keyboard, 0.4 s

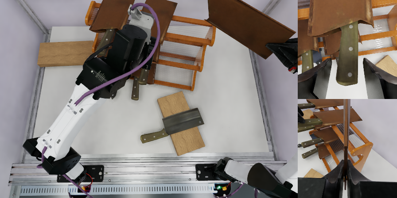R 329 411 287, -73 5 68, 68 -6 73, 5. L -15 542 344, 29 52 81, 94 0 -34, 52. Camera 885, 1 95 31, 100 -1 0

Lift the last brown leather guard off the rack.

R> x5 L> a15 r14 s52 e1 z2
